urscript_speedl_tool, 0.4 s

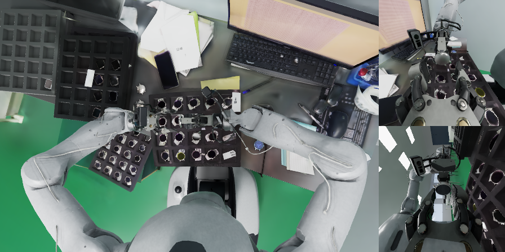R -150 825 14, -100 0 -1, 0 100 0, 37. L -187 825 13, 100 0 0, 0 0 -100, 60. Camera 991, -15 99 -1, 99 15 0

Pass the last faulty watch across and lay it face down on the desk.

speedl(in_tool([0.000, 0.000, 0.000, 0.00, 0.00, 0.00]), a=5) # right
rq_move(189) # right
speedl(in_tool([0.002, -0.002, 0.028, 0.00, 0.00, 0.00]), a=5) # left
rq_move(128) # left
